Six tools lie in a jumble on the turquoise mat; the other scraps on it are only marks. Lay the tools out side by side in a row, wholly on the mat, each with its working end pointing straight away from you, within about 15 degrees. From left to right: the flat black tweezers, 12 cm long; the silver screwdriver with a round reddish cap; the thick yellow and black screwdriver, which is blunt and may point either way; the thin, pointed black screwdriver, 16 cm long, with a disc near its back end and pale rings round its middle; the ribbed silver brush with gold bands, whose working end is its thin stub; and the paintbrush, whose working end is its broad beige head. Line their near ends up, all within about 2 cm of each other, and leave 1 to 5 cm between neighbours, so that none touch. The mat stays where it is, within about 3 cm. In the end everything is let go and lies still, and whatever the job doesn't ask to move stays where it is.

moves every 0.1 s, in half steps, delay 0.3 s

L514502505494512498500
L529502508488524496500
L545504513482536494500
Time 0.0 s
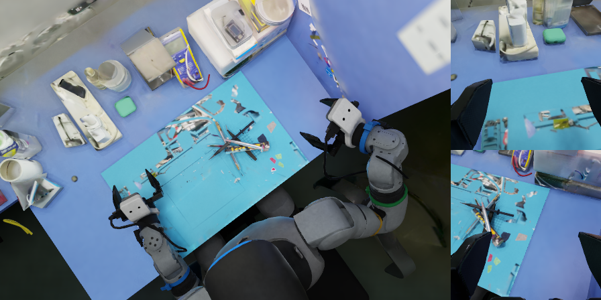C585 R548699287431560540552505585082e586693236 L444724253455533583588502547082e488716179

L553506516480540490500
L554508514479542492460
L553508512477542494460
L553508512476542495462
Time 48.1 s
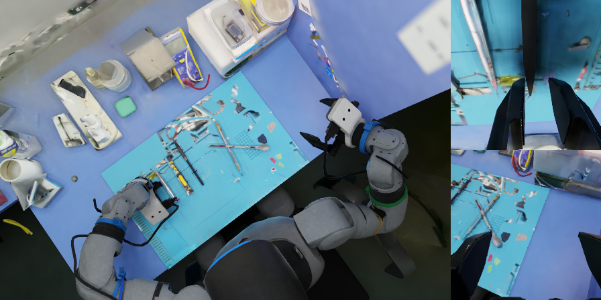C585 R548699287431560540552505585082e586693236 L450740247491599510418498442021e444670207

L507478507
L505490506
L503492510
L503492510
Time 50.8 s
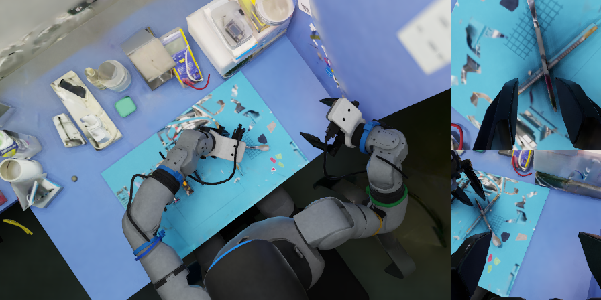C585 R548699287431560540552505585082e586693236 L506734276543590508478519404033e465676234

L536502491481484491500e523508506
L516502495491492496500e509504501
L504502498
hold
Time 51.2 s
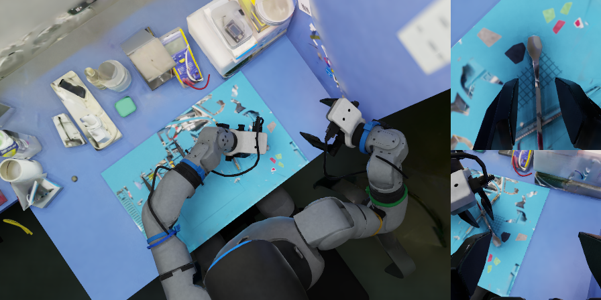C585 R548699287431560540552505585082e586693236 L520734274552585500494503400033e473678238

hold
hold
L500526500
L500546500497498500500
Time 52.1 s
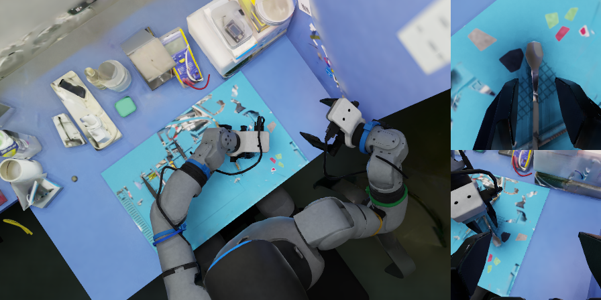C585 R548699287431560540552505585082e586693236 L521740274554584499499499400033e477682238

L497506498
L497506498
L497504498500500503467
L497504498500500503467
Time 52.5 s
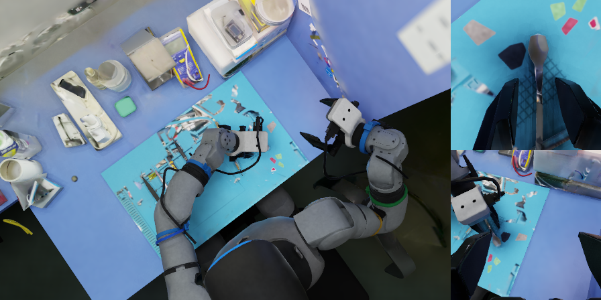C585 R548699287431560540552505585082e586693236 L521743274554584499499499400033e478685237

L498504499499500502480
L497504500499500502485
L496502499500500500485
L498502499500500500485
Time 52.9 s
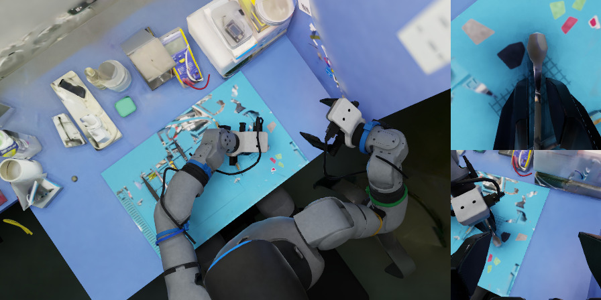C585 R548699287431560540552505585082e586693236 L521743274553585499499500400015e478685237

L498492499
L498482499
L500464500
L503450502
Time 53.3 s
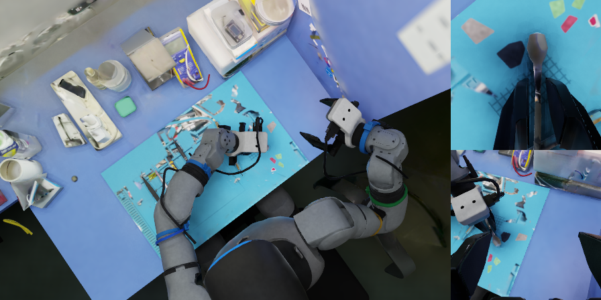C585 R548699287431560540552505585082e586693236 L521743274553585499498500400015e478684237

L509460501
L510478500
L509490501
L508490503
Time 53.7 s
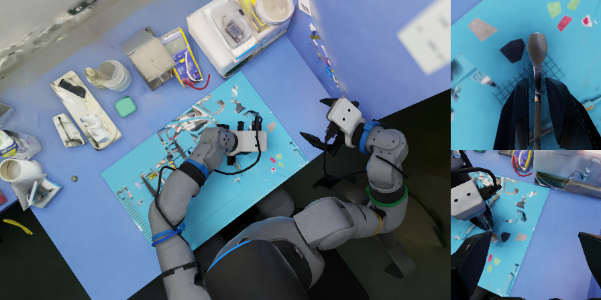C585 R548699287431560540552505585082e586693236 L519739274551586499499499400015e476681238

L508490503
L508490503
L505492504
L503496502
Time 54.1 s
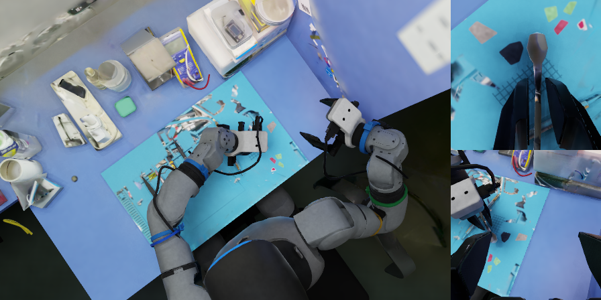C585 R548699287431560540552505585082e586693236 L520738273552586498499499400015e475680238

hold
hold
hold
hold
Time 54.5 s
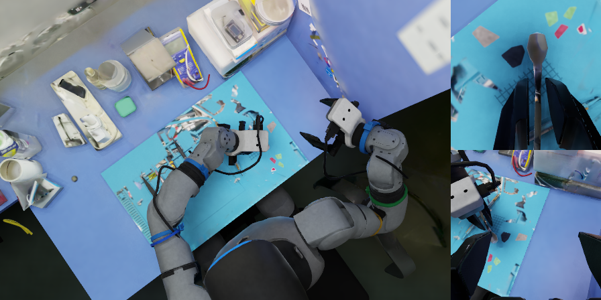C585 R548699287431560540552505585082e586693236 L521737274553585499499499400015e475680238

L493500503500486500490
L485500507500472500490
L478500506500460500490
L479502505500456500490
L479502502500454497490
L476502505498454499490
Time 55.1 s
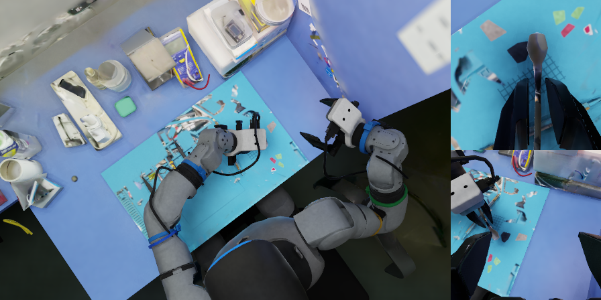C585 R548699287431560540552505585082e586693236 L519736275553585505509500400015e473680237

L479502505500454497490
L478500506500454500490
L476500505500454500490
L476498505500454500490
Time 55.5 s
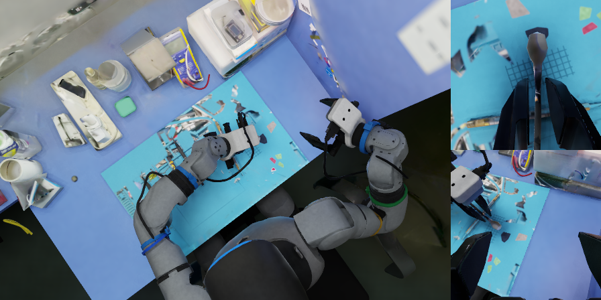C585 R548699287431560540552505585082e586693236 L514737276550584520536500407015e468681234

L476500505500454497490
L475498507501454498490
L474498508501454498490
L475496507501454498490
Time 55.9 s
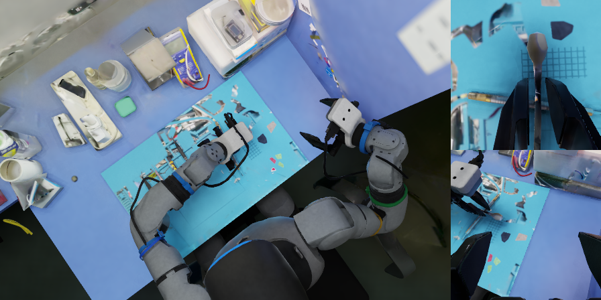C585 R548699287431560540552505585082e586693236 L510737278542584533561500421015e465685232

L474496508501454498490
L475496507501454498490
L474496508503454500490
L478496506501456498490
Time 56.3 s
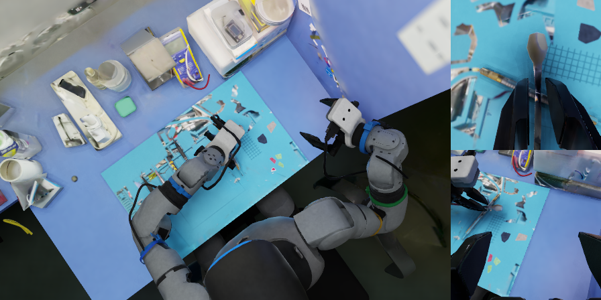C585 R548699287431560540552505585082e586693236 L506737279532584545581500442015e465690229

L476496505501456498490
L476496505501456498490
L475496507503454500490
L478496506504454498490
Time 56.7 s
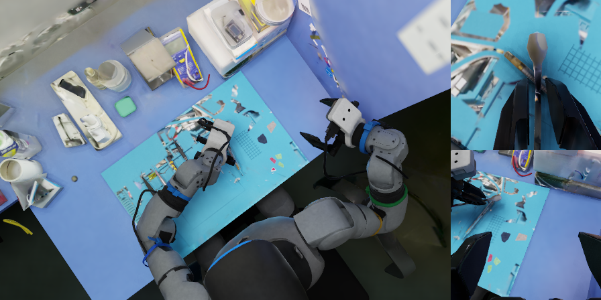C585 R548699287431560540552505585082e586693236 L500737280518583552595500467015e466695226

L478498506504454498490
L475498507503454500490
L478498506503454500490
L478500504501454498490
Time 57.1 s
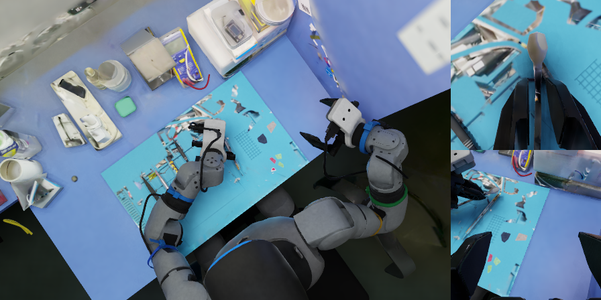C585 R548699287431560540552505585082e586693236 L496737282503583556600500495015e469700224

L478500504504456498490
L476498505504456498490
L476502505504454501490
L476504505504454501490
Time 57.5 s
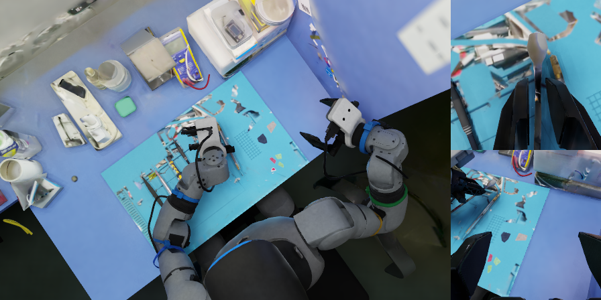C585 R548699287431560540552505585082e586693236 L491737283487582556597499523015e473703223

L480516503503464502490
L486520502503474502490
L492522501502484504490
L497520500503490502490
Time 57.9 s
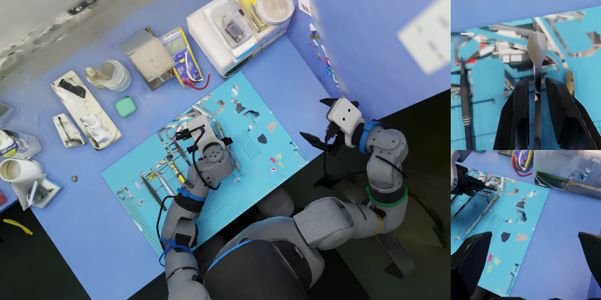C585 R548699287431560540552505585082e586693236 L487737284473581552587497549015e476705223

L503516500502494501490
L506514499
L510514500
L508516499
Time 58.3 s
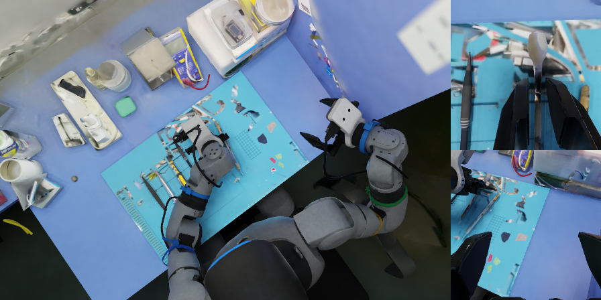C585 R548699287431560540552505585082e586693236 L484741284466581548580498560015e478705223

L510514500
L511508498502506504490
L511504498502504504490
L511500498
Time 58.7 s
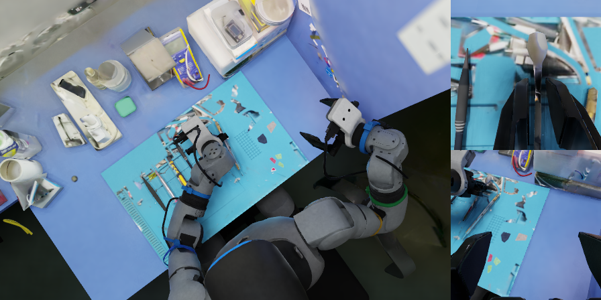C585 R548699287431560540552505585082e586693236 L484743284466581548579497561015e479706223

L511500498
L511500498
L511500498
L510500500
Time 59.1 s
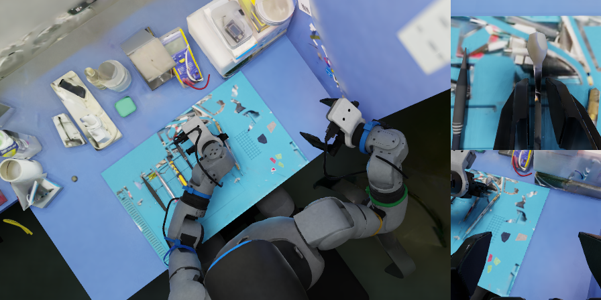C585 R548699287431560540552505585082e586693236 L484744284465580548579498561015e479706222

L506500499
hold
hold
hold
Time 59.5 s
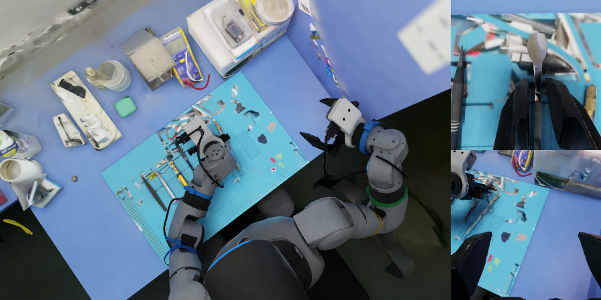C585 R548699287431560540552505585082e586693236 L485744284465580549580498560015e480706222

hold
L500500500500500500514
L500500500500500500514
L500482500500500500511
L500464500
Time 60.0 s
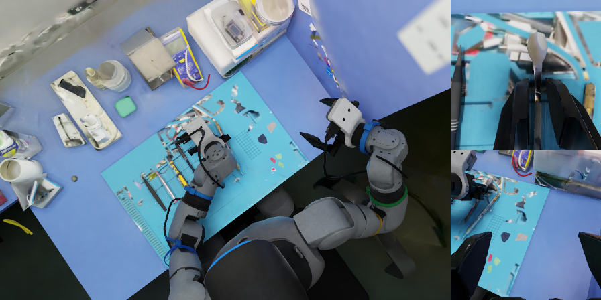C585 R548699287431560540552505585082e586693236 L485744284465580549580498560016e480706222

L503454507491504496500
L505456514483506493500
L518476513471510486500
L527496510463512483500
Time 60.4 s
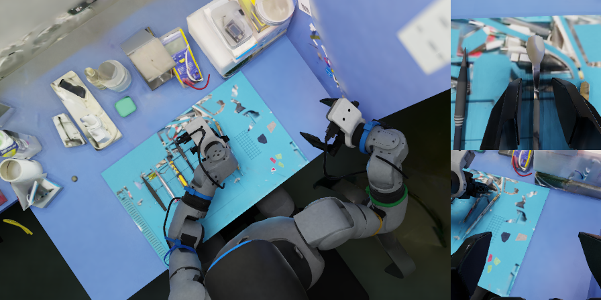C585 R548699287431560540552505585082e586693236 L485740284465580549581499559027e480705223

L537506500461512479500
L540508489465512480500
L538508485471510482500
L529502487479508488500
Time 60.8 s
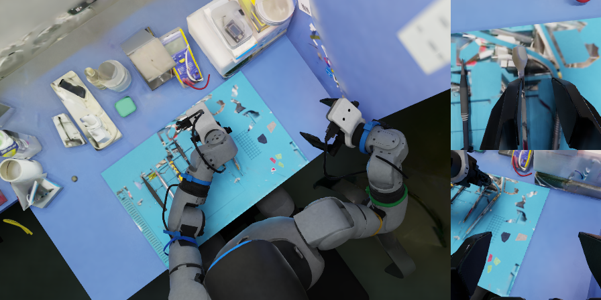C585 R548699287431560540552505585082e586693236 L489735287473588538584502554027e481698231

L523502489485504489500
L520500490490504490500e520498502
L517496493492502494500e520500502
L512496494494502495500
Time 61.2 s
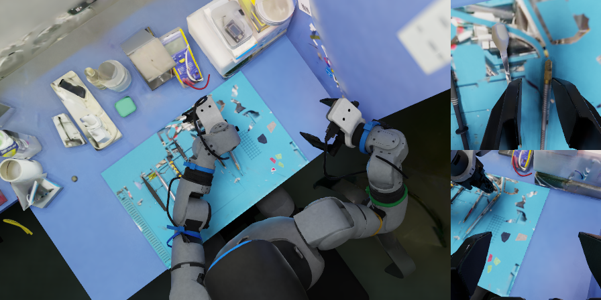C585 R548699287431560540552505585082e586693236 L495736285483595525588503548027e484692235

L503498492492502497500
L511496495494504495500
L510496497
L506498499
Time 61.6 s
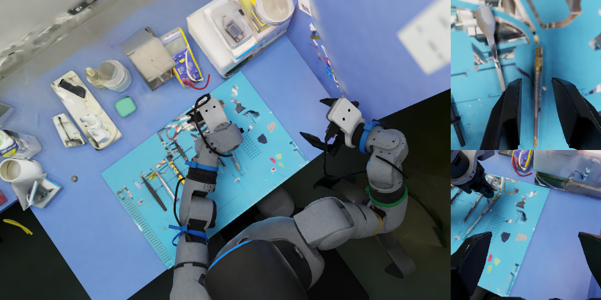C585 R548699287431560540552505585082e586693236 L498736284488597521589501546027e487692235

L503498500
L503498500
L504496501
L502496501
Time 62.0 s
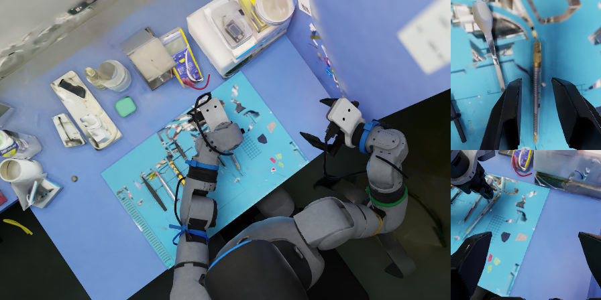C585 R548699287431560540552505585082e586693236 L499736283489598519589502545027e487691236

L502498501
hold
hold
hold
hold
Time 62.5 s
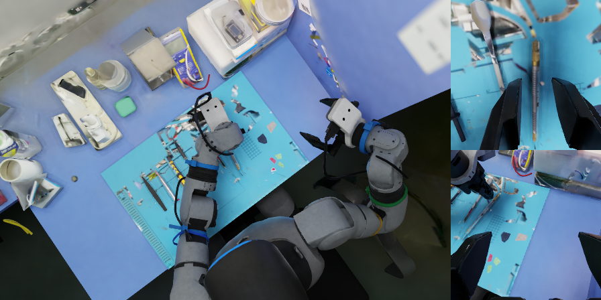C585 R548699287431560540552505585082e586693236 L499736283490598518589501545027e487691236

L506508492496502499500
L511514485491502496500
L511532485491502496500
L508546489492502497500
L502536494
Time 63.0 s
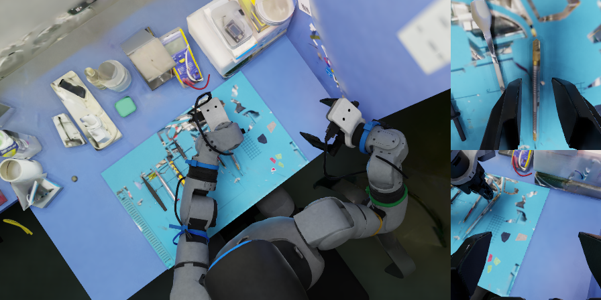C585 R548699287431560540552505585082e586693236 L499736282490598517589501545027e487691236

L497528498
L497522500
L496518499
L497510498
